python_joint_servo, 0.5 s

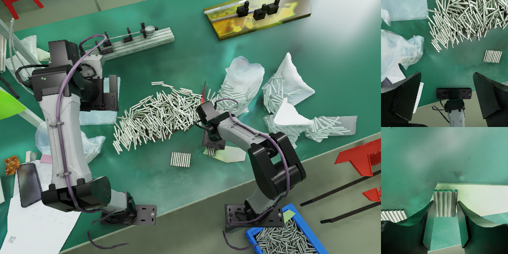R joints 29 95 56 -37 9 39, 264 -86 31, 28 -2 -96, -17 -99 -3, 36. L joints 11 86 110 -86 6 10, 280 274 310, 48 -1 -88, -1 -100 1, 87. Camera -105 -15 913, 46 2 -89, 1 -100 -2
right.servo_j([0.514, 1.659, 0.970, -0.647, 0.157, 0.672])
right.gripper.move(0.036)
left.servo_j([0.198, 1.492, 1.914, -1.503, 0.106, 0.181])
left.gripper.move(0.087)

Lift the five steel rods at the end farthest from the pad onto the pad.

right.servo_j([0.507, 1.720, 0.971, -0.646, 0.158, 0.658])
right.gripper.move(0.030)
